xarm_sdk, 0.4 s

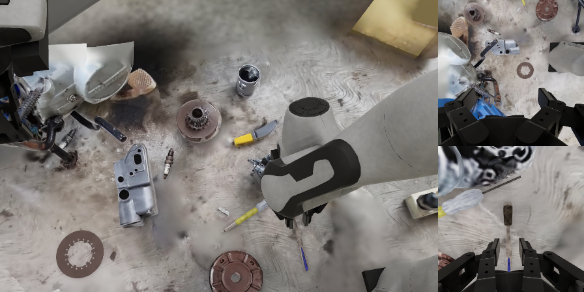R 190 -107 34, -40 0 -92, 1 -100 -1, 28. L 299 304 521, 0 -1 -100, -100 2 0, 85. Camera 0 104 1019, 37 -6 -93, -17 -99 0
right.set_servo_cartesian([190.5, -106.9, 34.4, -179.6, 23.7, 1.0])
right.set_gripper_position(282)
left.set_servo_cartesian([298.7, 303.6, 520.6, -180.0, -0.3, -90.9])
left.set_gripper_position(849)

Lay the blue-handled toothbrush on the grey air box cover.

right.set_servo_cartesian([191.4, -105.6, 24.6, -180.0, 24.2, 1.0])
right.set_gripper_position(285)
left.set_servo_cartesian([298.7, 303.5, 520.6, -180.0, -0.3, -90.9])
